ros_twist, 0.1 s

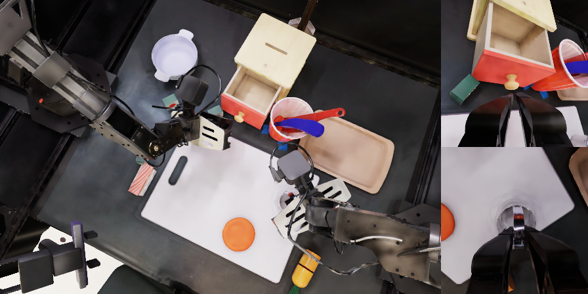R -24 -147 78, 15 17 -97, 82 -57 2, 11. L 79 58 85, 68 -43 -59, -10 -86 50, 2. Camera -118 -12 717, 21 10 -97, 42 -91 0

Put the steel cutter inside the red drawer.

right_twist: {linear: {x: 0.085, y: 0.077, z: 0.189}, angular: {x: 0.19, y: 0.03, z: 0.26}}
right_gripper: {position: 0.000}
left_twist: {linear: {x: 0.000, y: 0.000, z: 0.000}, angular: {x: 0.00, y: 0.00, z: 0.00}}
left_gripper: {position: 0.002}
